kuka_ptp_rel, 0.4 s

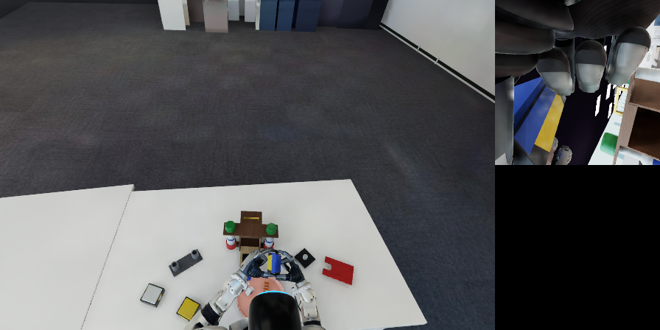R joints 10 -14 4 -4 7 -25 20, 261 -66 189, 5 99 14, -93 10 -37, 65, tips -20 -56 127, -19 -139 124, -1 -82 78, 13 -84 73, 29 -89 66. L joints -10 28 -35 -30 0 16 1, 253 -54 213, -12 -99 6, 92 -9 38, 66, tips 14 49 136, 13 133 134, 20 80 82, 32 83 75, 44 86 63. Camera -127 66 1125, 68 -3 -73, -1 -100 3

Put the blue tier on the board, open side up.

R: PTP_REL {A1 0.00, A2 0.00, A3 -0.10, A4 0.00, A5 -0.02, A6 -0.09, A7 -0.02}
R: GRIP(27.7)
L: PTP_REL {A1 -0.14, A2 -0.03, A3 -0.09, A4 0.02, A5 0.12, A6 0.02, A7 0.03}
L: GRIP(23.6)
